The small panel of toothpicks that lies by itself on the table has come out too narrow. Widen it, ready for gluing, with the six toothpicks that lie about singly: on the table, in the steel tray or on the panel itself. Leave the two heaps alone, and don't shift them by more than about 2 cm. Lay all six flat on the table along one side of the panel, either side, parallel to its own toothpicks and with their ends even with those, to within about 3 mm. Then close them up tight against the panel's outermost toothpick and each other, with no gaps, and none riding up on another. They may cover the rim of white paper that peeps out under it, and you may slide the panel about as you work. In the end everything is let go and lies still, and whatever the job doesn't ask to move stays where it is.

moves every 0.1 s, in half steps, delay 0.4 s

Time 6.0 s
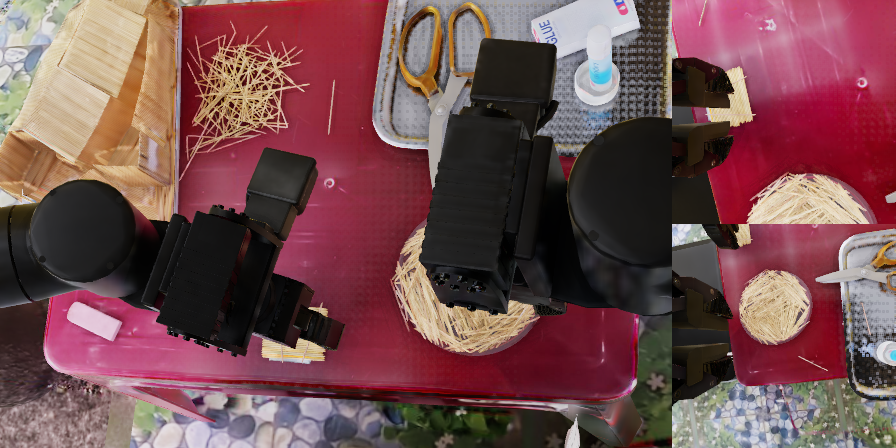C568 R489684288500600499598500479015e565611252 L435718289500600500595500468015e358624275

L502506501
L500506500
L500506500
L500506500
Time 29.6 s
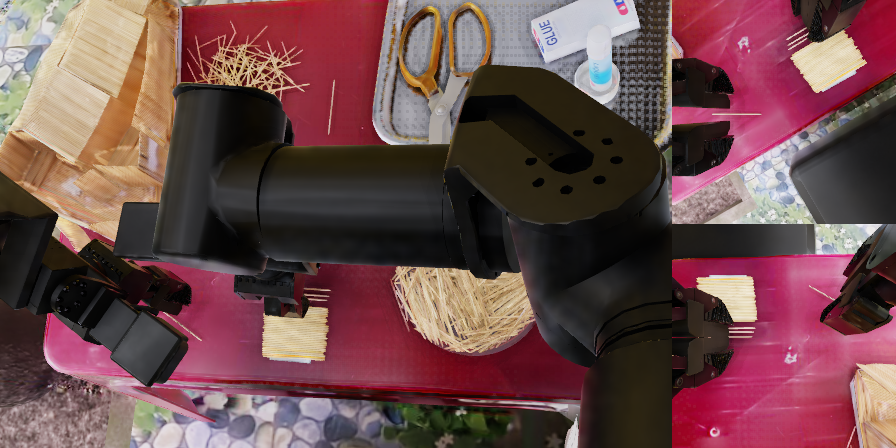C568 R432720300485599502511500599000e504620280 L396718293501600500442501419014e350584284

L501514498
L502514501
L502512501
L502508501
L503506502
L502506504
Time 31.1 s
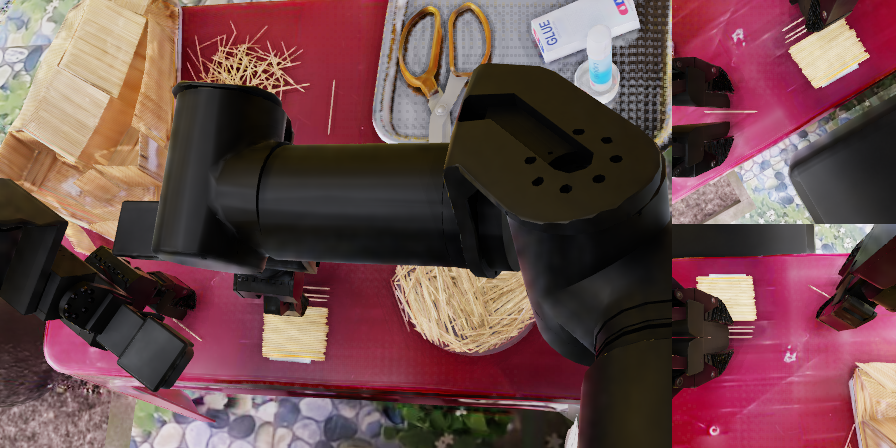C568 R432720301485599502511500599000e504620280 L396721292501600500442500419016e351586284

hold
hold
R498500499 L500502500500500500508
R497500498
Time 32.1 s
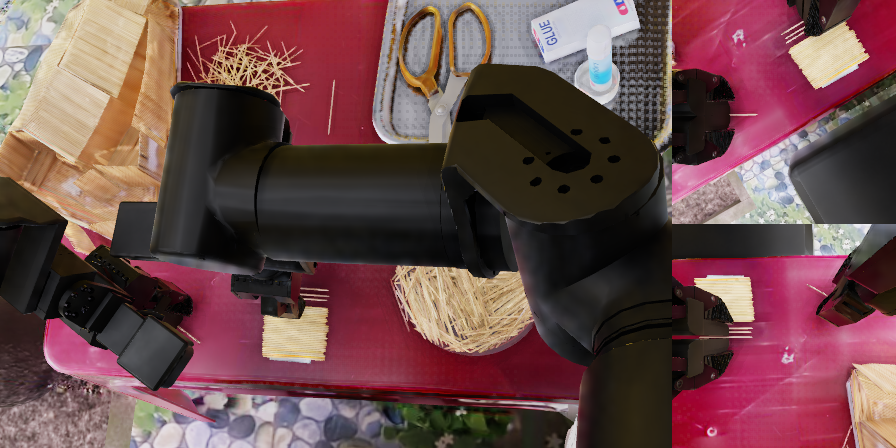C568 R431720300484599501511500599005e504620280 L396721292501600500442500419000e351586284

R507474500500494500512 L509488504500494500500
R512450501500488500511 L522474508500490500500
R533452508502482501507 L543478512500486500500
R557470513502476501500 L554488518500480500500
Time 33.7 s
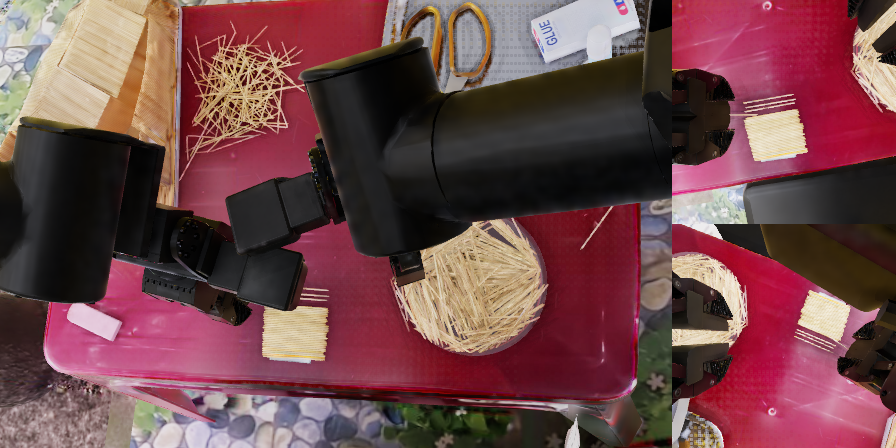C568 R462711306485599495469500595014e532597284 L420717299500600500474500403000e364597290

R552500509501486498500 L533508506498490499500
R552500509501486498500 L514504500
R559500509500478500500 L503504499
R577502515500478500500 L504504498
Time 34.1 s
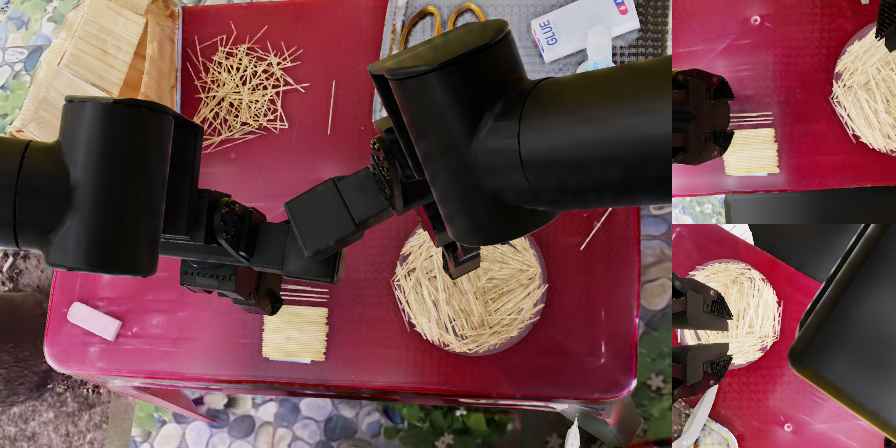C568 R474711307485599492455500589014e540593281 L428718302500600501485501401000e370602291

R554500510500486500500e527498482 L502504497
R552502509501486498500
R554502510500480500500
R565502511498482499500
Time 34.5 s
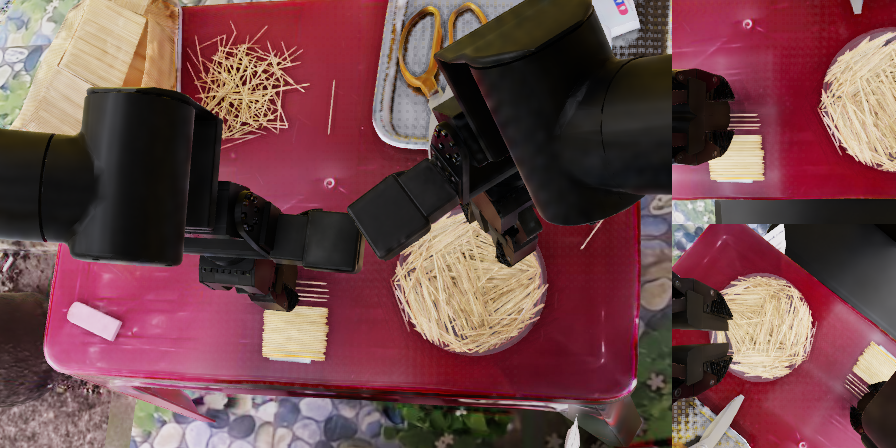C568 R483711309486599491445500583014e545590278 L430719302501600500487500401000e372605291

R554500513500486500500
R538512509500488500500
R527520507501488498500
R519522504501490498500
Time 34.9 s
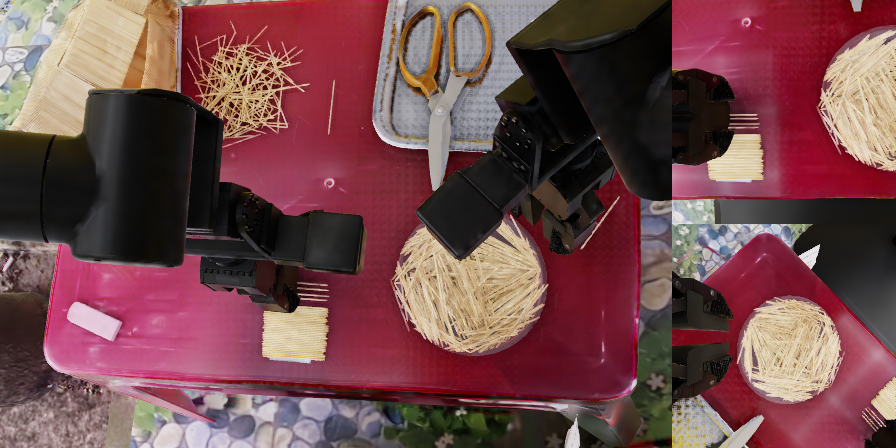C568 R497711311488599489432500574014e551589275 L430720302501600500488500401000e372605291

R513518499498492499500
R510516500
R509514501500494500500e501516498
R509514501500494500500e501514498
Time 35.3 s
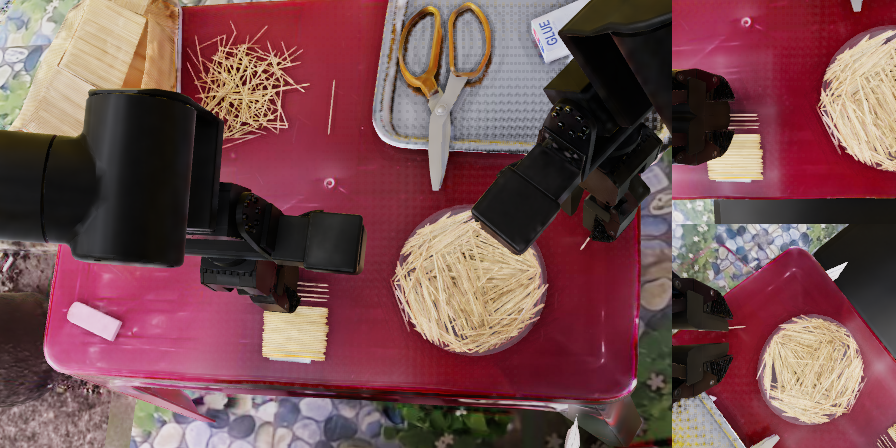C568 R504713313489599489426500567014e552590274 L430720302501600500488500401000e372605291

R507512500499496502500
R508510503500496500500
R503506502
hold
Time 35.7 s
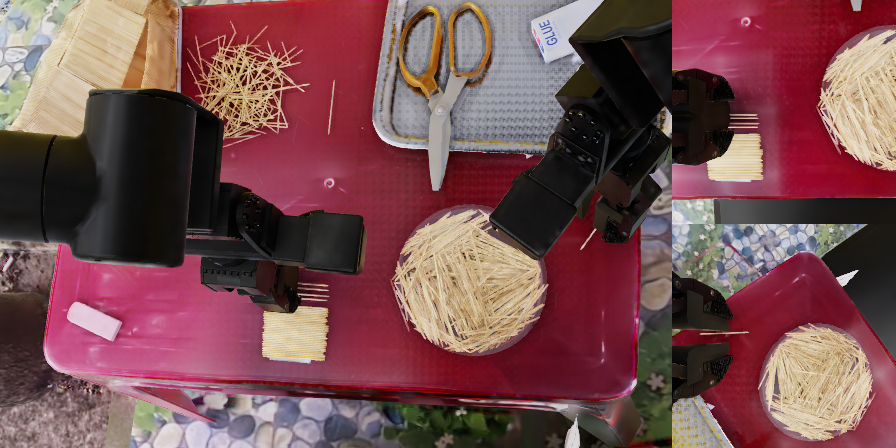C568 R507716313490599488423501564014e551592274 L430720302501600500488500401000e372605291

hold
hold
R497502498
hold
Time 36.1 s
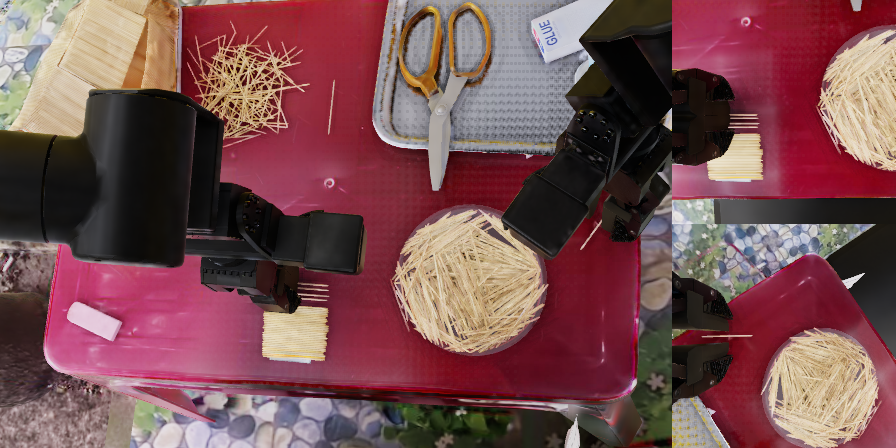C568 R508718313491599487422501562014e551593274 L430720302501600500488500401000e372605291

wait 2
R501506498
R503512499500498500500
R503510499
R503510499
R503512499
R504508498
R501504498
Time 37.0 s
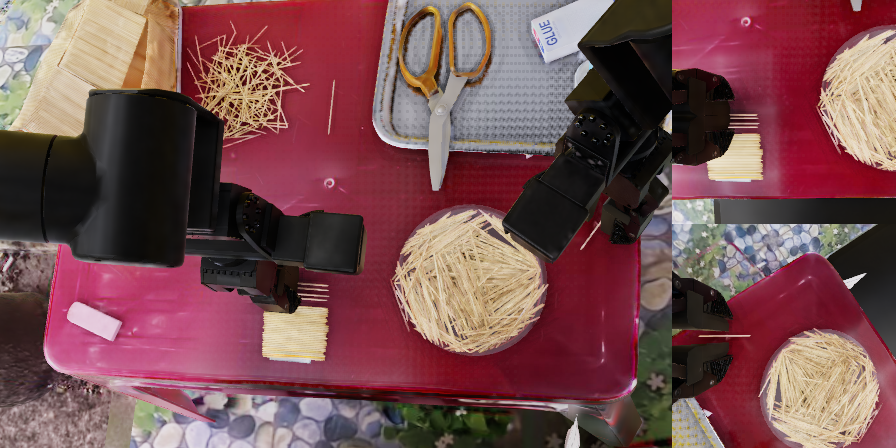C568 R508719313491599487421500562014e550594274 L430720302501600500488500401000e372605291

R500504500
R500506500
R502506501
R502504501
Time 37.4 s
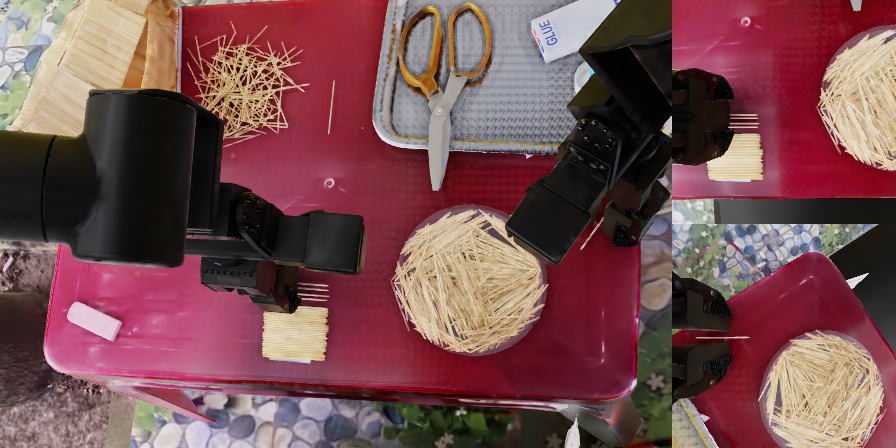C568 R508721313491599487421501561014e550595275 L430720302501600500488500401000e372605291

R500500500
hold
R500498500
R501496498
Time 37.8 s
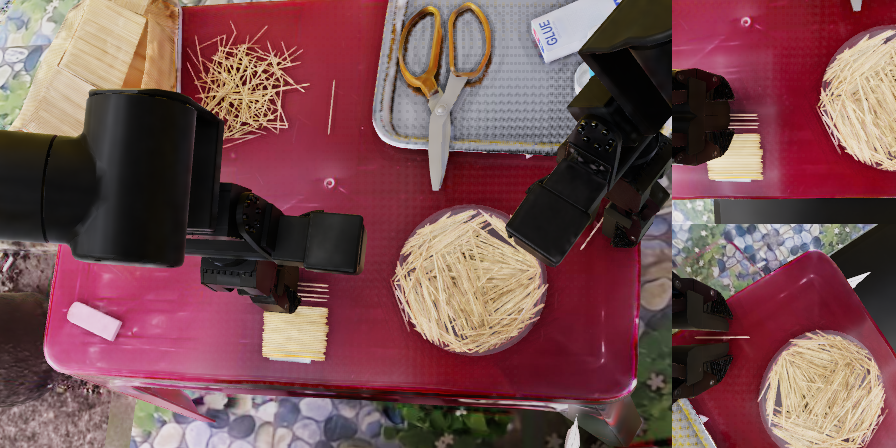C568 R508721313491599487421500561014e549596275 L430720302501600500488500401000e372605291

hold
R503498502500500500487
R503498502500500500487
R503498502500500500492
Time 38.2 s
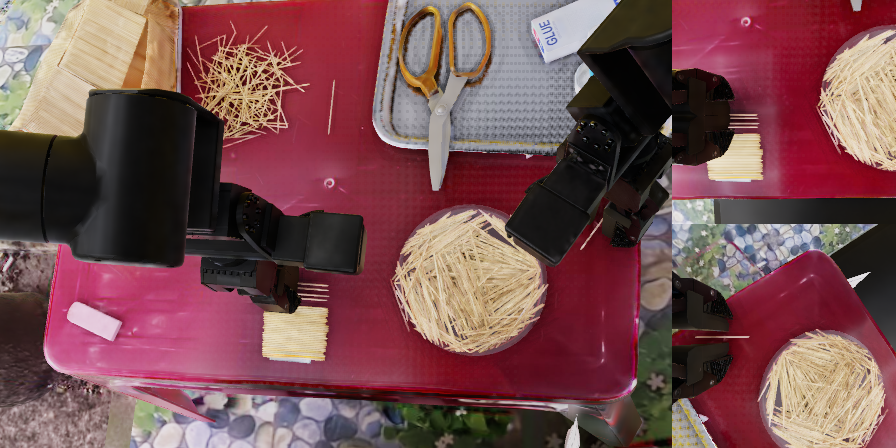C568 R508721313491599487421501561014e549596275 L430720302501600500488500401000e372605291

hold
hold
hold
R502500501500500500508 L502500501500500500514
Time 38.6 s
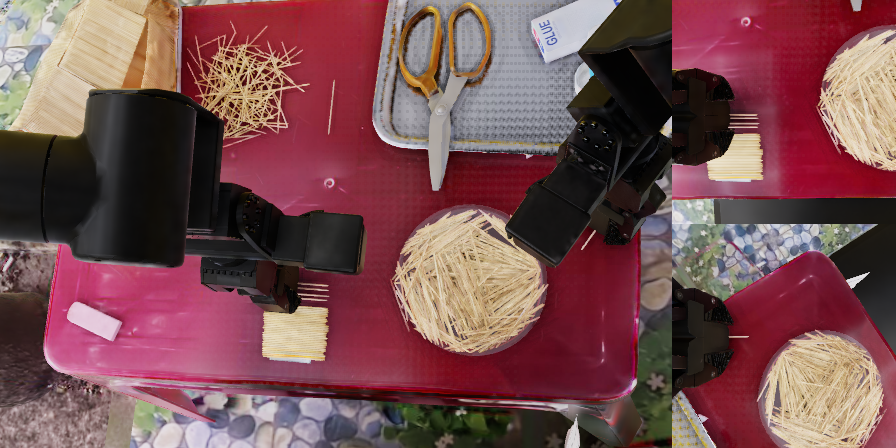C568 R508721312490599487421500561000e550596275 L430720302501600500488500401000e372605291

L502500501500500500506
hold
hold
hold
L500500500500500500505
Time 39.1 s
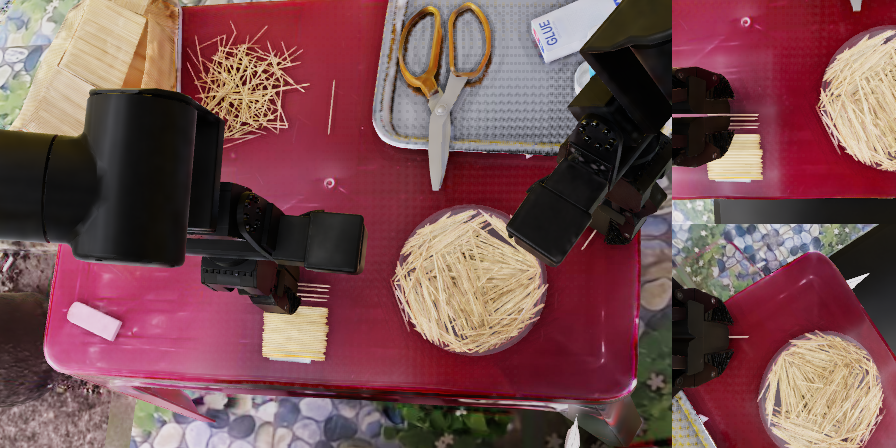C568 R508721313490599487421500561000e550595275 L430720302501600500488500401005e373605291

L504490512501490498512
L505480525503482499511
L505482538503470499508
L506490541501464498500
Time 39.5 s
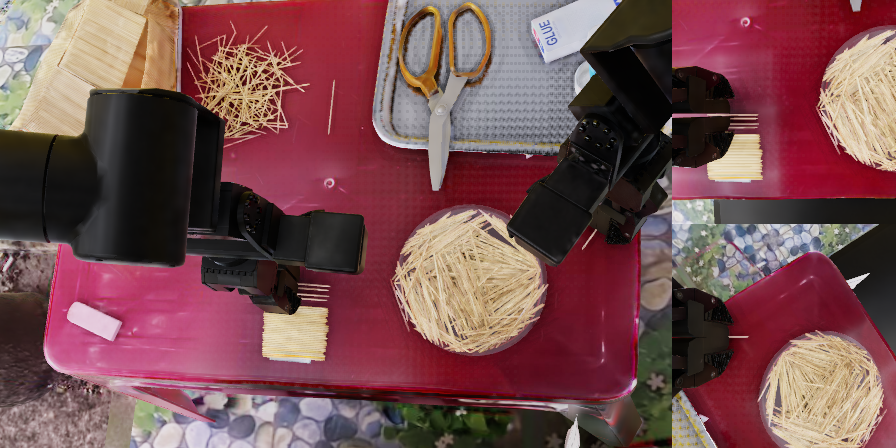C568 R508721313490599487421500561000e550595275 L430720302501600500488500401003e373605291

R496478499500506500500 L509498540501462498500
R493456500500510500500 L509498540502462497500
R464450499502516501500 L509500536501464496500
R437458496502522501500 L507500532499468497500
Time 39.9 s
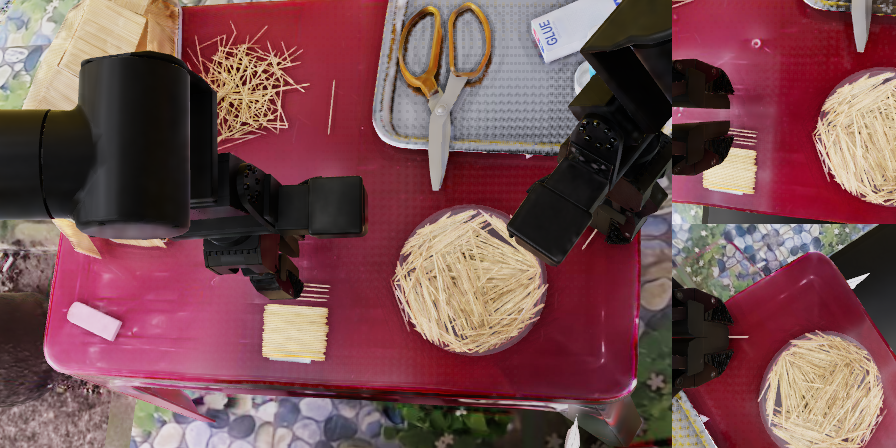C568 R508721313490599487421500561000e550595274 L431717307501600501503501400014e373607291

R436468490501518503500 L506500523500476500500
R437484493501518503500 L506500523501476498500e512498504
R430494493500522500500 L505500525501474498500e511496505
R421498487499520502500 L501498530501476498500
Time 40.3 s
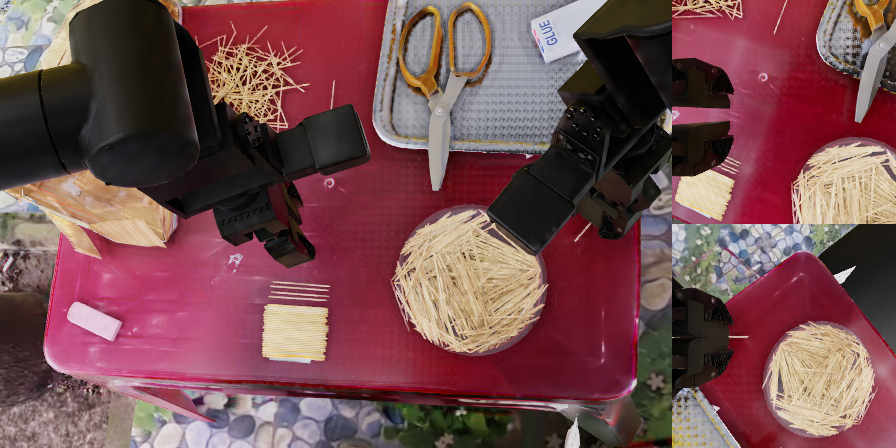C568 R507715313491599488426501567000e552592273 L433717315503600503526502404014e374611289

R421498484499520502500e476526513 L505498528501476498500
R424500487500522500500e474530513 L506500526501474498500
R421500484499522502500 L507500525499474497500
R420498486501520503500 L506500526499474497500
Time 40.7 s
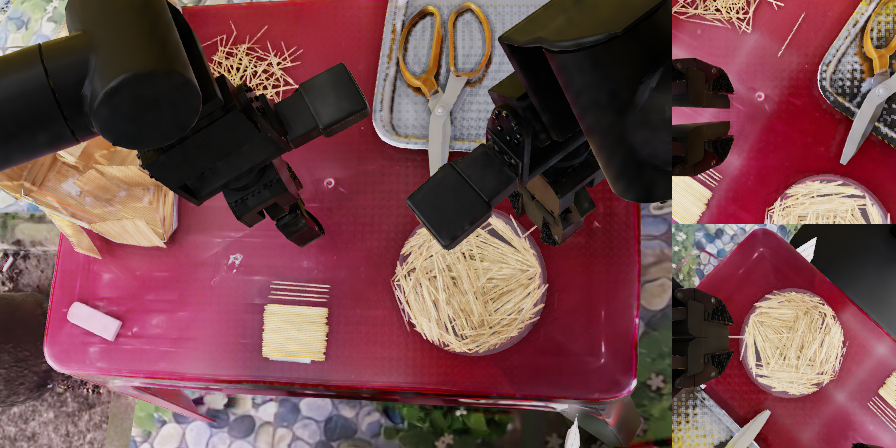C568 R493711311488599490440501580000e550591275 L434717321503600505546503411014e377613289

R422498490501522503500 L507500529501474498500
R424498487499520502500 L506500526501474498500
R424498487499522502500 L506500526501474498500
R421498487499522502500 L506500526501474498500e515498503
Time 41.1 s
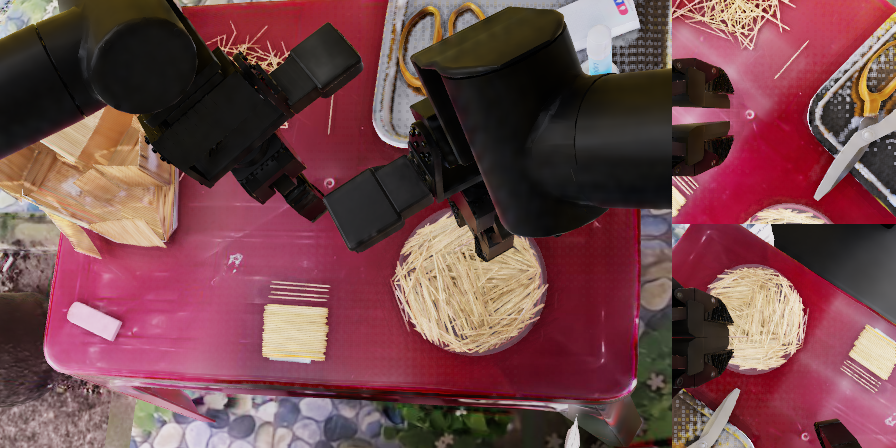C568 R478711309487599492454501589000e543596278 L435717327503600506561503421014e379614289

R425500489499522502500 L506498526501476498500
R425500492502522501500 L502498528501476498500
R425498489500524500500 L504498529501474498500
R424498487499522502500 L506500526501474498500
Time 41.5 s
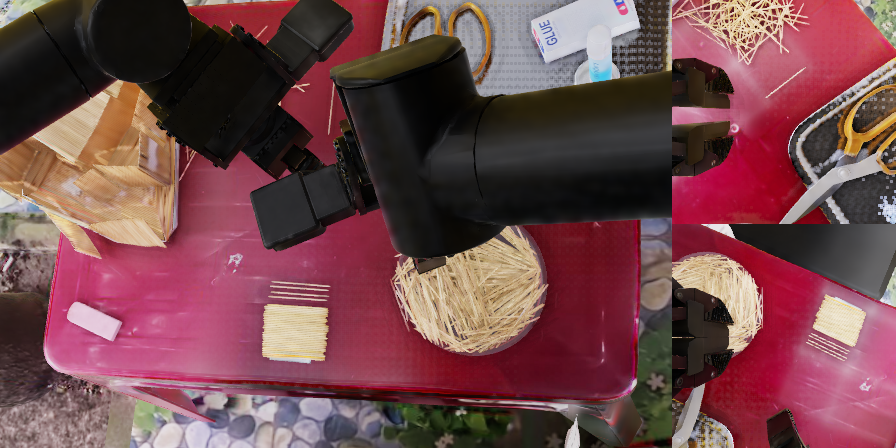C568 R464711307486599495469501595000e534602282 L436717332503600507575503434014e382616289

R426502490499522502500e441554491 L508500527501474498500
R426506488499524502500e435556484 L505500528501474498500
R425506485498524503500 L506500526501476498500
R456502489499512502500 L504500512499486497500
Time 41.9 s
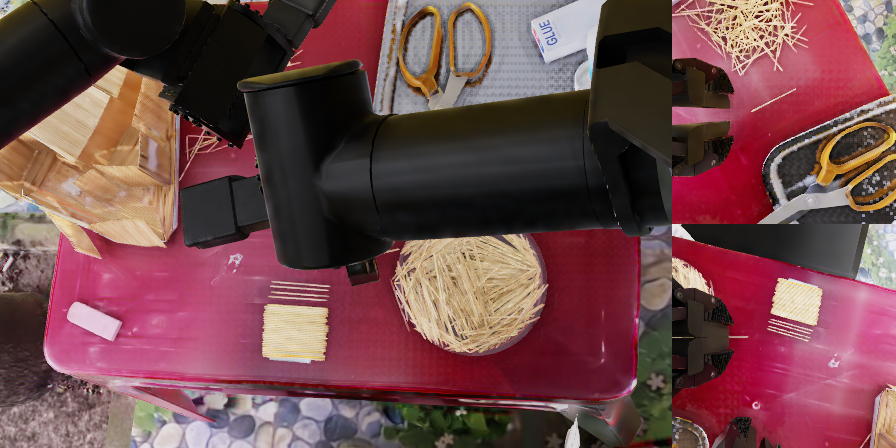C568 R449711305485599498485500599000e522610283 L437717338502600509586503449014e385616289

R476518496499510502500 L505500513499486497500
R482534497500514500500 L504500519500482500500
R481536492497514501500 L504500519500482500500
R483528493497510501500 L505498513501486498500
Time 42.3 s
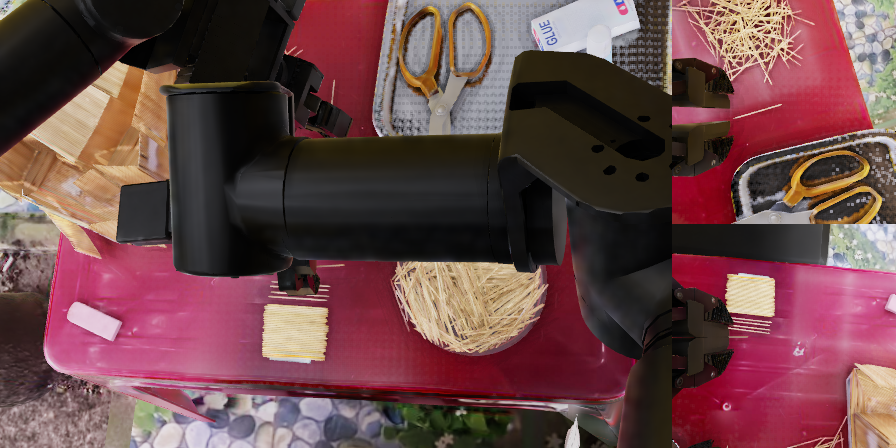C568 R436712304484599500500500600000e511619281 L438717344502599510593502464014e389617289

R487520498500508500500 L502500511501490498500
R491510496 L502502511500488500500
R495504497e497488508 L503500514500488500500
Re498484511 L505500513499488497500
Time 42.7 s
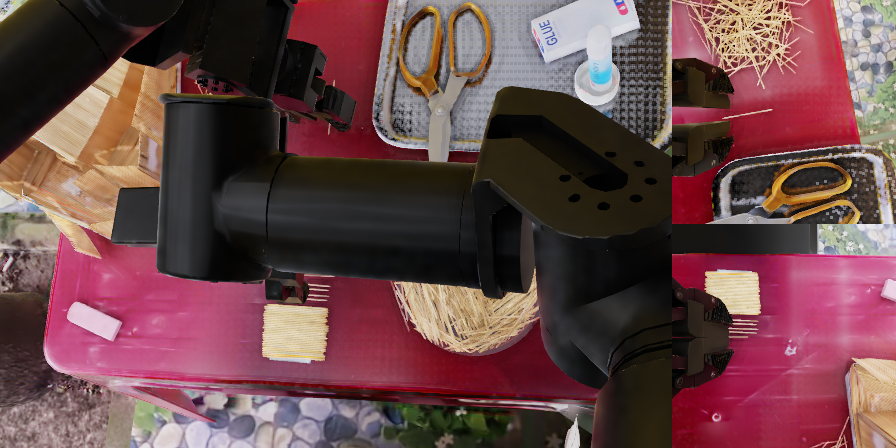C568 R432718303484599501509500600000e506624278 L438717347501599511597501475014e392617289

R503500507 L503500514501488498500
L504498515500488500500
R499502497 L505500513500490500500
L504498508501494498500
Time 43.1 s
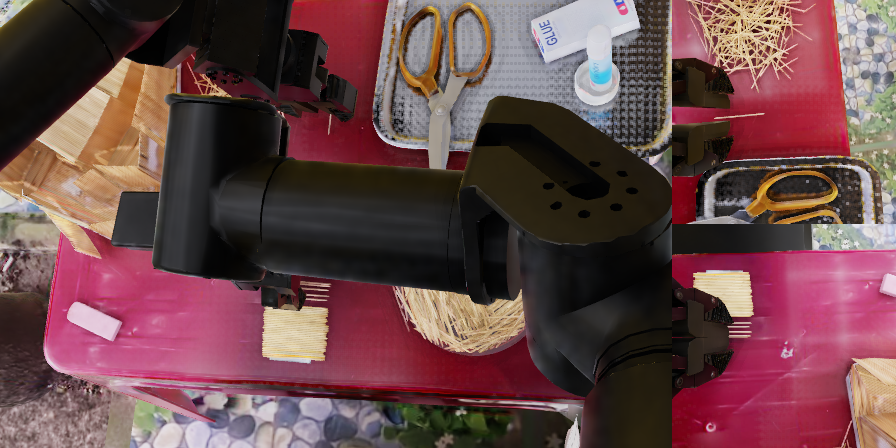C568 R431720302484599501512501599000e504625277 L439718350501599511599501483014e394617289

L501498503
hold
hold
hold
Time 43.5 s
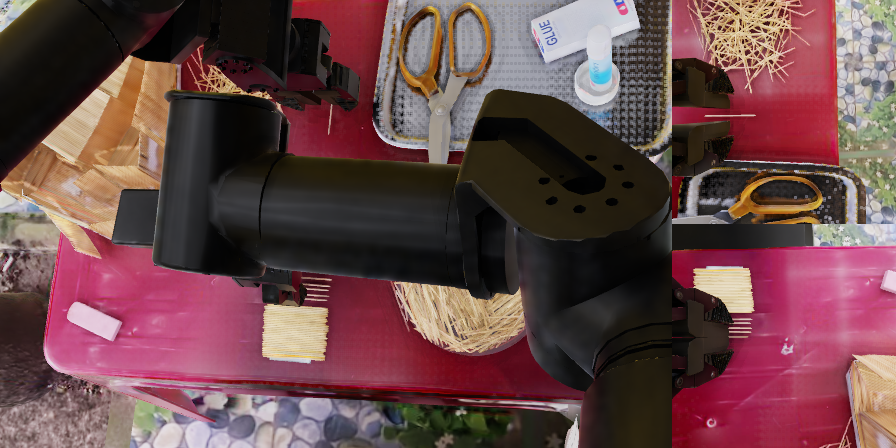C568 R431720303484599502511500599000e504624278 L439718352500599512600501490014e398617289

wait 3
L500504500
L500510500
L500514500
L500516500
L499512502
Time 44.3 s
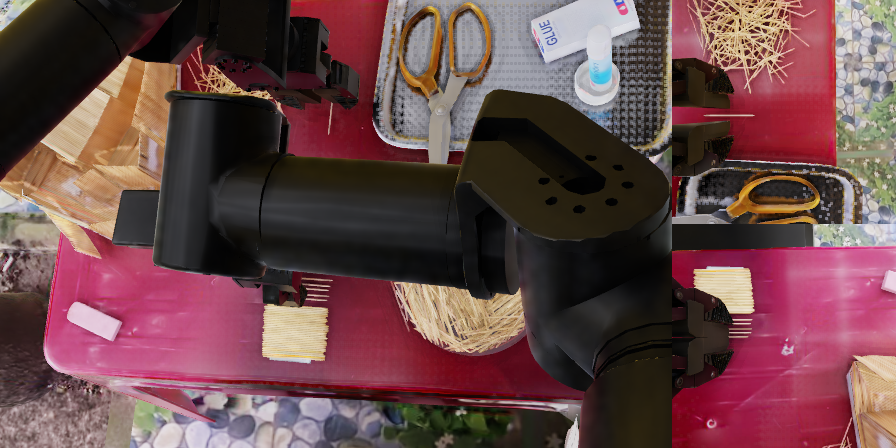C568 R431720303484599502511500599000e504624278 L439718352501599512600500491014e397617289

L499506502
L499502502
L499504502
L499504502
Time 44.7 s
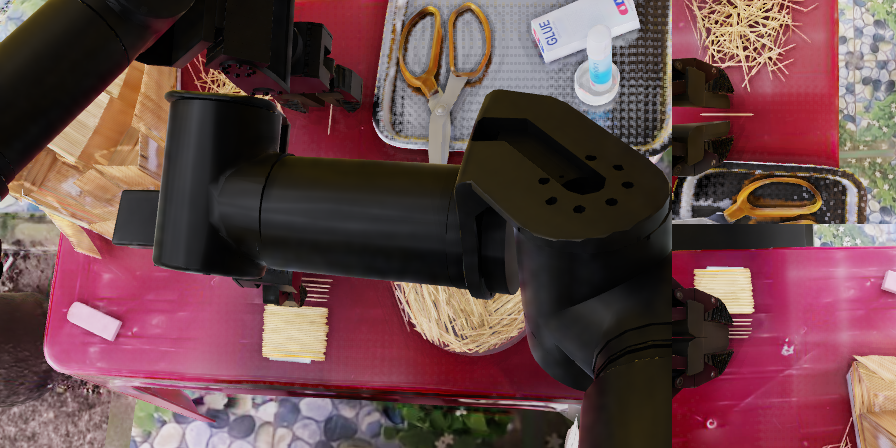C568 R431720303484599501511500599000e504624278 L440720352501599512600500491014e400617289

L499504502
L500500500
L500500500
hold
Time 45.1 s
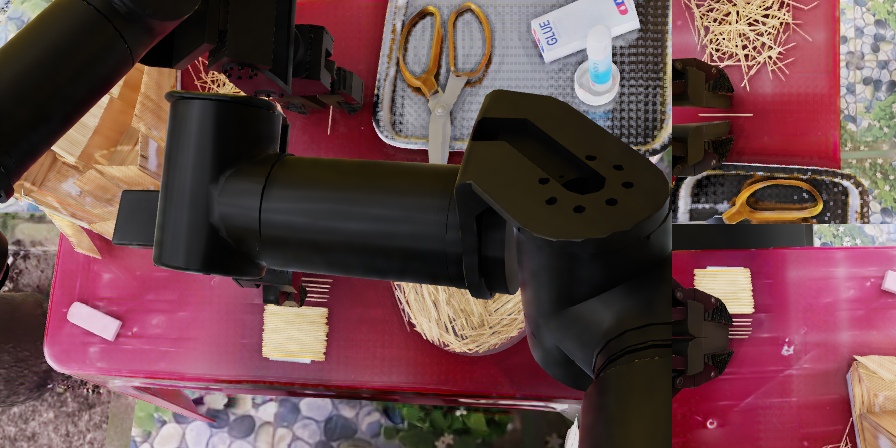C568 R431720303484599501511500599000e504624278 L440721352501599512600500491014e401617289

hold
L500500500500500500485
L500500500500500500485
L500502500500500500491
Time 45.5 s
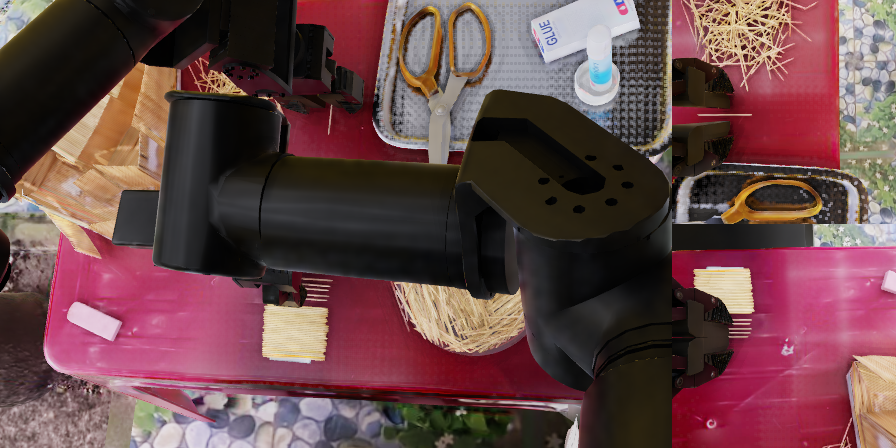C568 R431720303484599501511500599000e504624278 L440721352501599512600500491015e401617289

L500500500
L498500499
hold
hold
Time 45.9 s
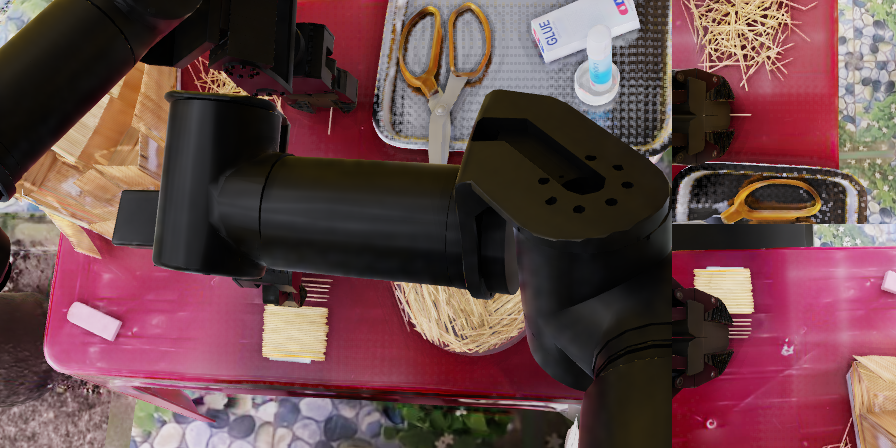C568 R431720303484599501511500599000e504624278 L440721353501599512600500491000e401617289

hold
hold
R497500501 L500500500500500500508
R494500501
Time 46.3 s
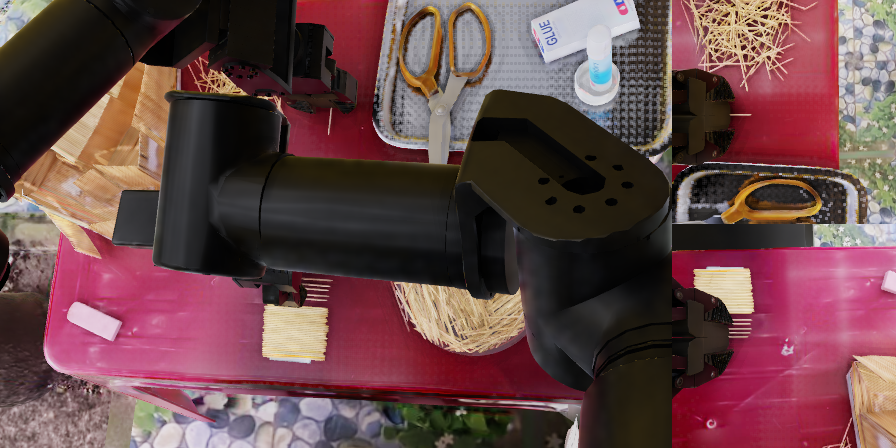C568 R431720303484599501511500599000e504624278 L440721353501599512600500491000e401617289

R497500501500500500514
R500500500500500500506
R500502500
hold
Re500488507
R500500500500500500505e499486509
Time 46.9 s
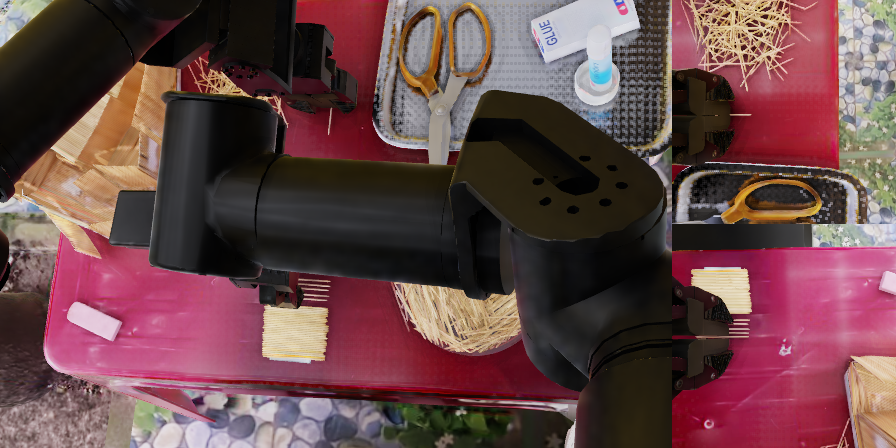C568 R430720303484599502511500599005e503624278 L440721353501599512600500491001e401617289

R507474507501500498512
R507450500500500500511
R526444501501500503507 L498492492500506500500
R549454500 L499484484500514500500
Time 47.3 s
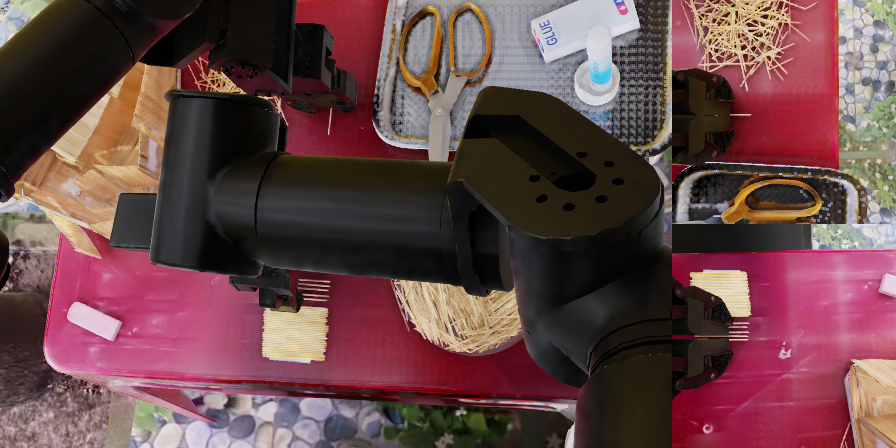C568 R430721302484599501511501599003e504623278 L440721353501599512600500491001e401617289

R557464498 L500482483498514499500
R555472494 L502486480498518499500
R562480492e566462507 L499490477501524498500
R571486493e570458505 L495494475503526499500
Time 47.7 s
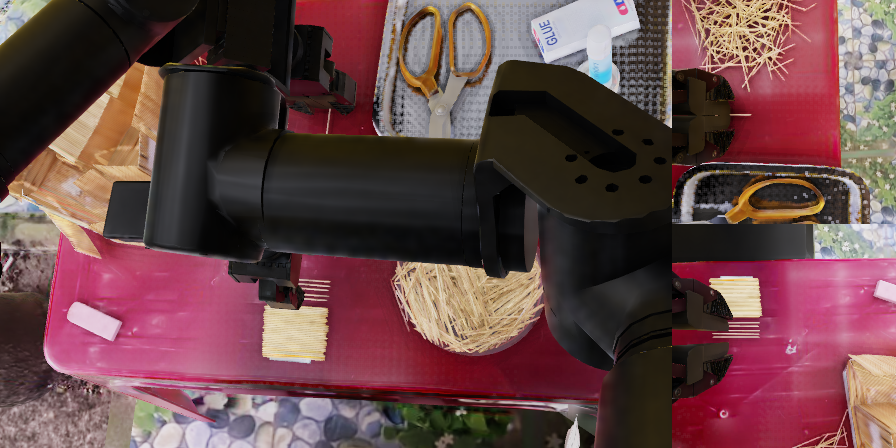C568 R435713303484599501511501599013e509620280 L439720352501599512599501488001e398617289

R545492502 L496498485500516500500
R543494494 L498500482499516502500e488490504
R555490487 L498498479500522500500
R576488492e567458491 L497496476500526500500
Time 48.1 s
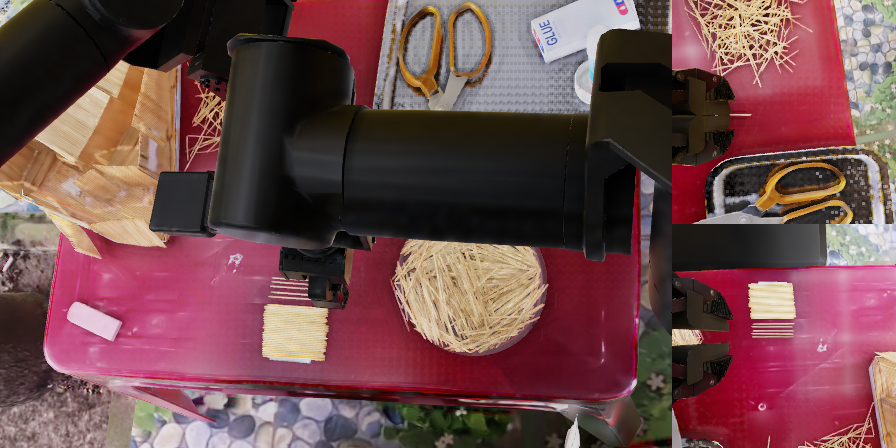C568 R448708302484599501511501599014e522616280 L439718347504599512597500474001e391618289

R542492492e537464499 L492498487502516501500
R545492495 L497496486502516501500
R557490491 L496498481500522500500
R576488492 L498498474500526500500
